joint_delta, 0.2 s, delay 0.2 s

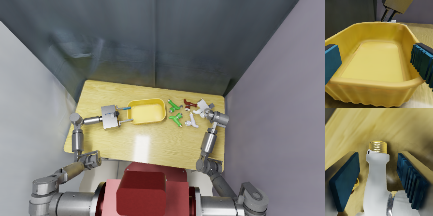R joints 137 -106 -66 -71 -29 79 37, 548 -320 30, 50 -14 -86, -73 -61 -32, 39. L joints -110 -94 73 -69 -73 88 92, 472 161 73, 27 -95 -13, -96 -28 0, 74. Camera 76 -43 1124, 39 0 -92, 3 -100 1

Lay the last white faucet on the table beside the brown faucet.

R542492493456486579483501 L502501508489514499496500
